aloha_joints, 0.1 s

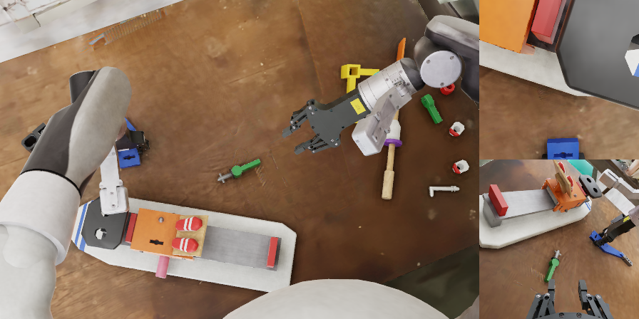R joints 86 77 -113 -93 29 -42 42, 362 -207 153, 7 84 -54, 81 27 52, 31. L joints -84 -2 128 -34 31 -58 -27, 523 74 15, 0 0 -100, 28 96 0, 40. Camera 154 5 979, 25 -12 -96, -44 -90 0
[-1.473, -0.030, 2.241, -0.597, 0.537, -1.020, -0.476, 0.57, 1.496, 1.344, -1.974, -1.625, 0.503, -0.734, 0.735, 0.45]

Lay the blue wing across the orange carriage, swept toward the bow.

[-1.473, -0.030, 2.241, -0.597, 0.537, -1.020, -0.476, 0.00, 1.496, 1.344, -1.974, -1.625, 0.503, -0.734, 0.735, 0.46]
